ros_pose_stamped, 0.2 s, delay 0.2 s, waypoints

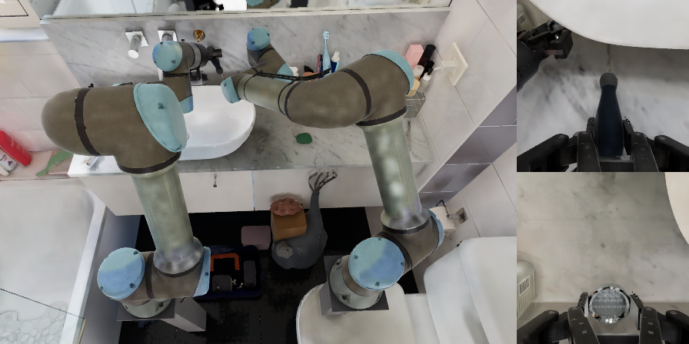R 736 -48 41, 22 0 -97, 0 100 0, 51. L 738 115 230, 75 -28 -59, 16 96 -24, 33. Camera -199 -24 959, 52 -1 -85, -4 -100 -1
right_pose: {position: {x: 0.7356, y: -0.0477, z: 0.0414}, orientation: {x: 0.001, y: 0.994, z: 0.002, w: 0.113}}
right_gripper: {position: 0.0510}
left_pose: {position: {x: 0.7382, y: 0.1152, z: 0.2296}, orientation: {x: 0.021, y: 0.893, z: -0.146, w: 0.426}}
left_gripper: {position: 0.0334}

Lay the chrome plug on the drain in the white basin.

right_pose: {position: {x: 0.6727, y: -0.0507, z: 0.1160}, orientation: {x: -0.002, y: 0.994, z: 0.000, w: 0.110}}
right_gripper: {position: 0.0106}
left_pose: {position: {x: 0.7382, y: 0.1152, z: 0.2293}, orientation: {x: 0.021, y: 0.893, z: -0.147, w: 0.426}}
left_gripper: {position: 0.0002}
